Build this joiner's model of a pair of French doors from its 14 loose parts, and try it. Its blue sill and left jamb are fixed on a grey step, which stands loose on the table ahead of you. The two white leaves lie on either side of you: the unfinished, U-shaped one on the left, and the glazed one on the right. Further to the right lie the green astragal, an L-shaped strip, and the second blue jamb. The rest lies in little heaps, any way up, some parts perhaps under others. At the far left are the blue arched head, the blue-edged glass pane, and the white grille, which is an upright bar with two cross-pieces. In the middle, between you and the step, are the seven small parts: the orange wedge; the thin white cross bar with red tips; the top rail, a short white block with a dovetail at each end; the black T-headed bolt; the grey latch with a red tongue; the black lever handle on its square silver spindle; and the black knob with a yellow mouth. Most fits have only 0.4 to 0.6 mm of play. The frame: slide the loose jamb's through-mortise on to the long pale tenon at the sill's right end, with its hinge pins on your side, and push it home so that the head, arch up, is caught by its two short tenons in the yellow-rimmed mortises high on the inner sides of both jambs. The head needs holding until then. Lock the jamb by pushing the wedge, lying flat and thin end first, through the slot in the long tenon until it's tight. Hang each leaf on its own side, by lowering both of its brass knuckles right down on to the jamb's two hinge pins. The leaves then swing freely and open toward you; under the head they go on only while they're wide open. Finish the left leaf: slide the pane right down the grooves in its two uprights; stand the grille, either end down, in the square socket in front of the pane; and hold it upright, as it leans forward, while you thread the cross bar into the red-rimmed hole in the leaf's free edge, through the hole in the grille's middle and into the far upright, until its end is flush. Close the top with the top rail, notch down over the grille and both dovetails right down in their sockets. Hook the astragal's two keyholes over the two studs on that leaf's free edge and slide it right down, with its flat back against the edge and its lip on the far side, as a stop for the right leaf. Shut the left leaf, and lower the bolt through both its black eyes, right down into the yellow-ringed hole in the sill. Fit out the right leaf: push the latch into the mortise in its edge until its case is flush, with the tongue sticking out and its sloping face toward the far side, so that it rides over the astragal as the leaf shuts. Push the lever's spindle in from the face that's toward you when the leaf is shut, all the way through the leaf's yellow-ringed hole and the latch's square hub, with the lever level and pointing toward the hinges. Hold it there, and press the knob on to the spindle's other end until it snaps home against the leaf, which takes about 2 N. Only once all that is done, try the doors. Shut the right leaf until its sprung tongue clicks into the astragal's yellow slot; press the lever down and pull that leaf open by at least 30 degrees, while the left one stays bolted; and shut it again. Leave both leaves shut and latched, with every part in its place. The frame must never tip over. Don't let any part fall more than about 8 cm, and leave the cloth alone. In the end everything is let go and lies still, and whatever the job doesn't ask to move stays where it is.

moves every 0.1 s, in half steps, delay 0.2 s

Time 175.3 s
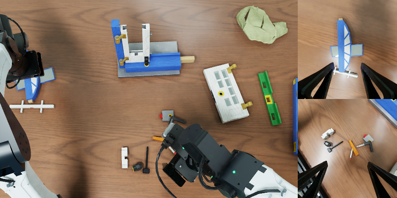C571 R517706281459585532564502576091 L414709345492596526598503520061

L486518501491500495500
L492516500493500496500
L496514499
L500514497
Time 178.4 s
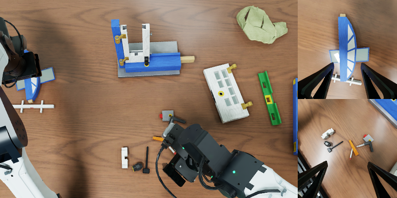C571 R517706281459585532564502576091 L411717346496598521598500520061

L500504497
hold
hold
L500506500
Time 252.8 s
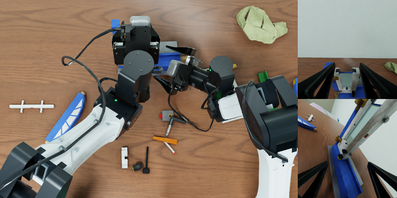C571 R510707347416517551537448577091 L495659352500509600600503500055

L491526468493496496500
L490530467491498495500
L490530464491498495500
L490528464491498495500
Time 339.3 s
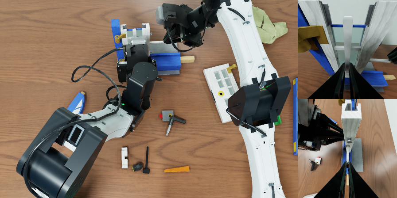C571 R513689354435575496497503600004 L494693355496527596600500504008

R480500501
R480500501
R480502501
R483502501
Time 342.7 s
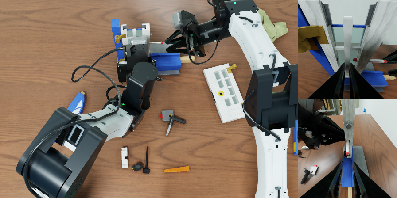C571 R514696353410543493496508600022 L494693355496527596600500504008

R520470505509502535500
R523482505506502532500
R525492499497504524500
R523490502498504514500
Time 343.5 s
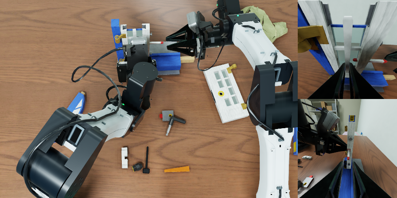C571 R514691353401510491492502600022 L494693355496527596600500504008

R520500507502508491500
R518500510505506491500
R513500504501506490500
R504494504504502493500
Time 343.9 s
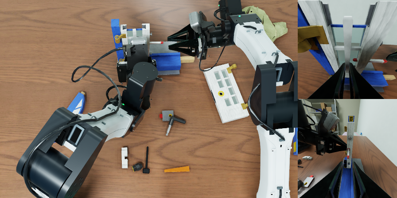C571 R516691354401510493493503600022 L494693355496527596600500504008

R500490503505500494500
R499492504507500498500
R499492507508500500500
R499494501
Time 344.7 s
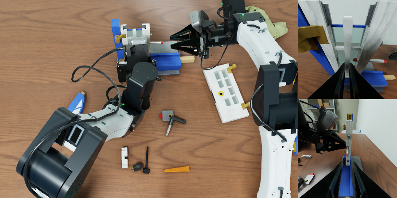C571 R517691354401514494495502600022 L494693355496527596600500504008

R488488495501498501478
R478478491504496501478
R478486491501498501494
R482504490
R484526485483500501500
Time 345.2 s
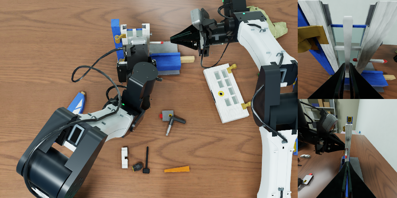C571 R517688355401514495495497600000 L494693355496527596600500504008

R487538488479502500500
R488532486479502500500
R487518485480500498500
R488510486486500498500
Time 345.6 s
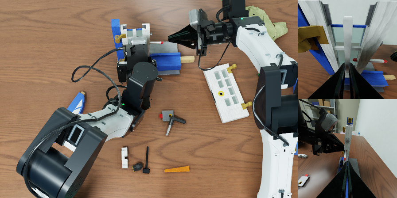C571 R515689355401513496496495600000 L494693355496527596600500504008

R489510488490498499500
R491512489493498499500
R492514490493498499500
R493514493
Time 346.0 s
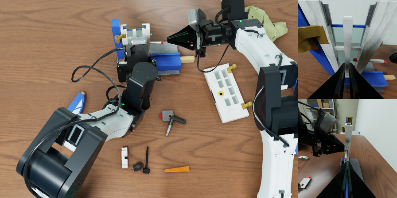C571 R515689355401513496496499600000 L494693355496527596600500504008

R493512493
R496512496
R498512496
R500512497
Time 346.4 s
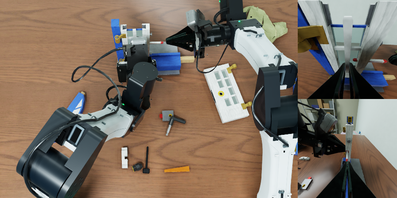C571 R514689354401513495495501600000 L494693355496527596600500504008

R501512499
R500510500
R500508500
R500508500
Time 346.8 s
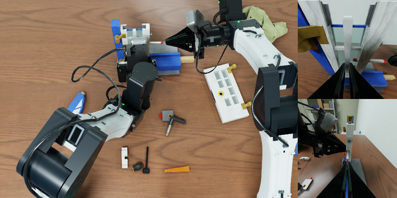C571 R514690354401513495495502600000 L494693355496527596600500504008

R500508500
R500508500
R500506500
R500506500
R500506500
R501506501
R501506501
R501504501
R500504500
R501504501
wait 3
R500496503
R500496503
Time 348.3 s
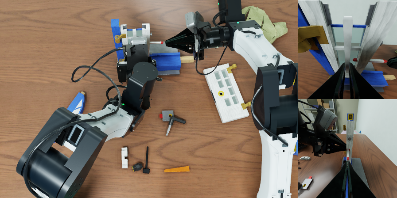C571 R514691353401514495495503600000 L494693355496527596600500504008

R499496501
R499496501
R496496502
R496496502
R496498499
R497498497
R497498497
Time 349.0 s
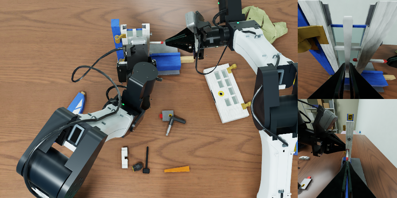C571 R514691354401513495495501600000 L494693355496527596600500504008

R497500497
R497498497
R497498497
R497498497
hold
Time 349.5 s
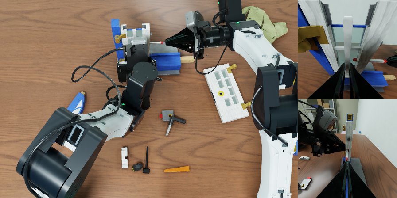C571 R514691354401513495495502600000 L494693355496527596600500504008

hold
hold
hold
hold
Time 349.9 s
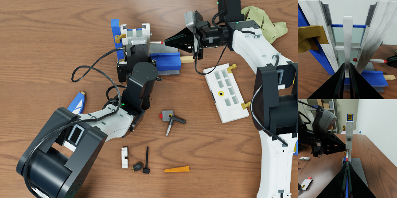C571 R513691354401513495495503600000 L494693355496527596600500504008

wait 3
R499496499
R499496499
R499494499
R497490500
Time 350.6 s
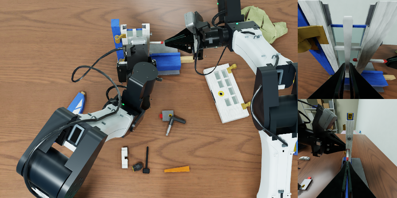C571 R513692354401513495495502600000 L494693355496527596600500504008

R497492500
R497492500
R500492500
R500492500
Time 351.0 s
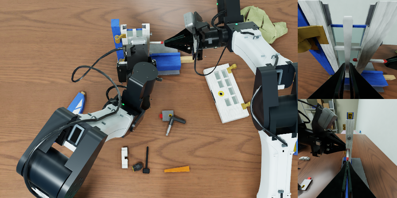C571 R513692354401513495495503600000 L494693355496527596600500504008

R500490500
R500492500
R500494500
hold
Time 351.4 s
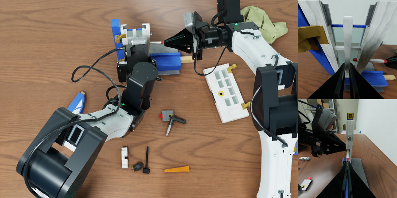C571 R513691354401514495495502600000 L494693355496527596600500504008

hold
hold
R497502500
R496502499
R493502499
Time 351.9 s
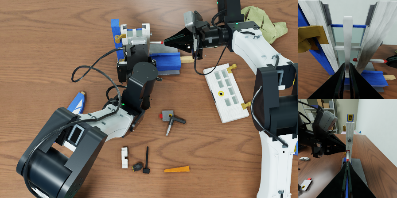C571 R513691354401513495495502600000 L494693355496527596600500504008

R490500499
R489500498
R486500498
R486500498
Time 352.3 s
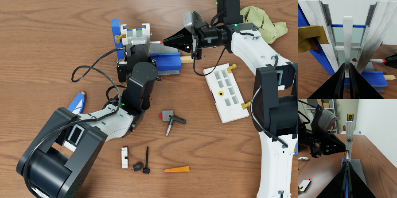C571 R512691354401513495495501600000 L494693355496527596600500504008

R486502498
R487502496
R487502496
R491500498
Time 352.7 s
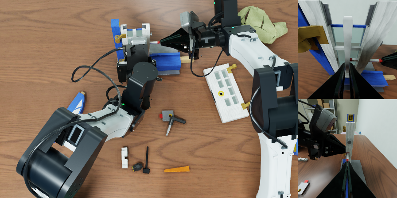C571 R510691354401513495495501600000 L494693355496527596600500504008

R494500500
R496498502
hold
hold
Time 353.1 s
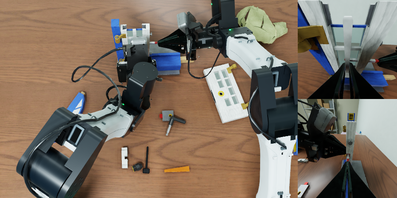C571 R508691353401513495495502600000 L494693355496527596600500504008

hold
hold
L500500500500500500514
L500500500500500500509
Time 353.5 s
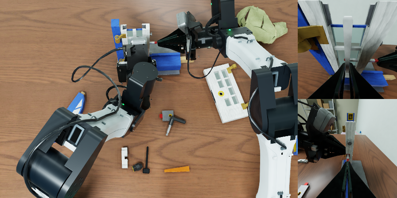C571 R508691353401513495495503600000 L494693355496527596600500504008

L500500500500500500506
hold
hold
hold
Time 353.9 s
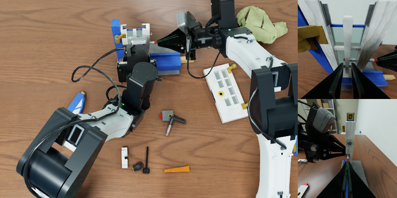C571 R508691353401514495495502600000 L494693355496527596600500504017

L501494482
L498490463
R497500500 L499484450
R496500499 L505468450
R494500497 L504466466507496495500
R493500499 L497472470506494497500
R490500499 L491478471504492498500
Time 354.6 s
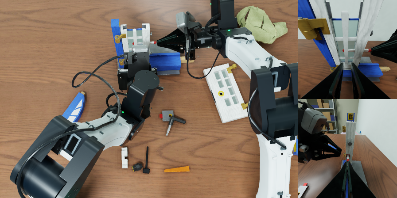C571 R508691353401513495495502600000 L495693349498529596600501501017

R492502500 L492478474504494498500
R490502499 L492478485506494497500
R489502501 L491482492503494497500
R489502501 L493486493503494497500
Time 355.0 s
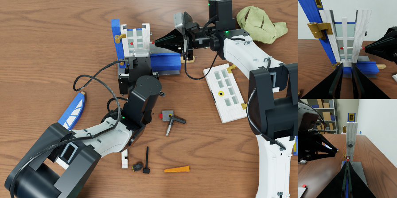C571 R506691353401513495495501600000 L495691345498528596600501502017

R487502499 L494482495506494497500
R487502499 L494480495506496497500
R487502499 L496484496506496497500
R490500502 L497490497
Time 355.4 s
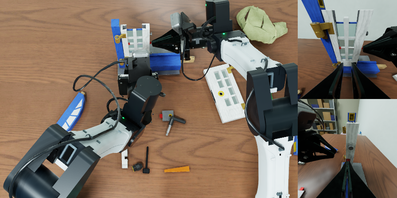C571 R504691353401513495495501600000 L495691345497529596600501503017

R493500502 L500496497
R493500502
R494502500
R494502500
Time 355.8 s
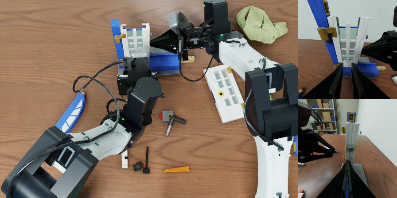C571 R503691353401513495495502600000 L494690344495527596600500505017

R494502500
R494502500
R494502500
R494502500
R494502500
R494502500
R494500500
R494500500
R509504502
R520506505
R529506507
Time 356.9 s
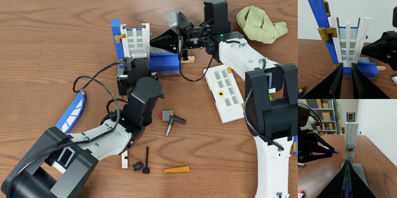C571 R503691353401513495496503600000 L494689344495527596600500505017

R535496512509500502500
R538488518513500504500
R538486515512500505500
R539486519513500506500
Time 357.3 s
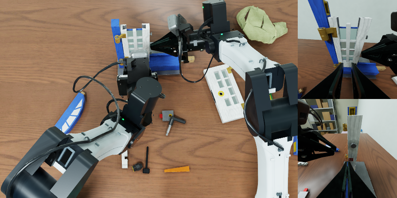C571 R503692351401516494495507600000 L494689344495527596600500505017

R543488521510502507500
R546486520507500507500
R543488518506500505500
R538490521512500508500
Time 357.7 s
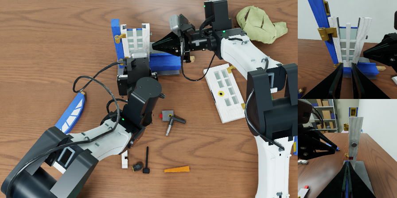C571 R505692351402517494495506600000 L494689344495527596600500505017

R532498518510500509500
R530500514505500510500
R530502514503500508500
R529502513500500508500
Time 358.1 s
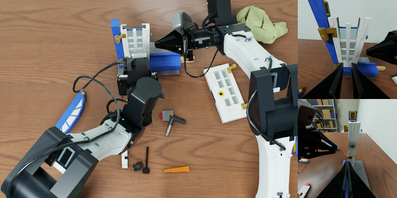C571 R506690352402518494495503600000 L494689344495527596600500505017

R525504512499500507500
R514510505
R503514500
R499510499
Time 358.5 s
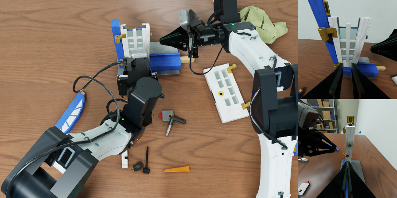C571 R510689354401515495495500600000 L494689344495527596600500505017

hold
hold
hold
hold
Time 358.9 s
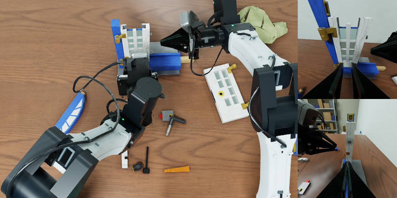C571 R510691354401513494494502600000 L494689344495527596600500505017

hold
R511498491495506493540
R522496479491510489540
R538502475484518482524
R553498475482526475500
R563492478482530470500
R565494478479532467500
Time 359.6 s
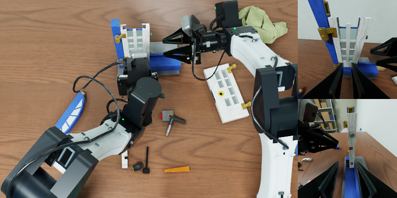C571 R513694351402518497499511599040 L494689344495527596600500505017

R568504478477532466500
R570512477476534464500
R571516475473534465500
R571514472473534465500
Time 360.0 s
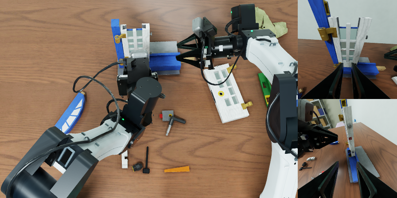C571 R522694348406532507515522596040 L494689344495527596600500505017

R572512471473534465500
R574514472473534462500
R575514471473534462500
R575516471473532462500
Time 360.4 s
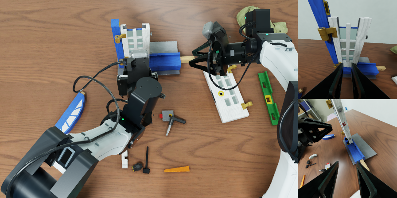C571 R532697344414549515534533588040 L494689344495527596600500505017

R578516468473532462500
R579518469473534462500
R580504480478534461500
R580492489483534463500
